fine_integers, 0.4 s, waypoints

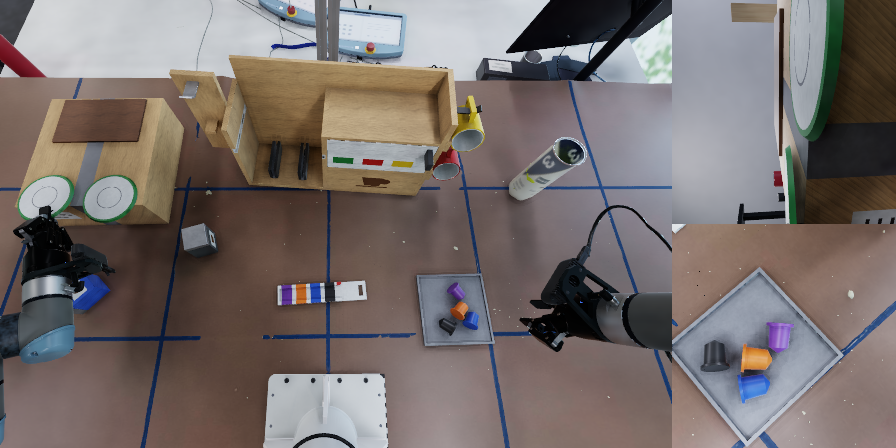R 237 -422 153, 11 13 -98, 75 -66 0, 43. L 478 627 142, 93 35 -9, -8 -3 -100, 5. Camera 196 -10 811, 34 -2 -94, -2 -100 2
23695,-42238,15308,-27836,-12636,-2451,4318,47801,62672,14162,-14268,9945,-9086,470

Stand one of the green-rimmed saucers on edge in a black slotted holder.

23707,-42253,15306,-27845,-12641,-2441,4312,46098,57960,18149,-15519,9491,-9591,10
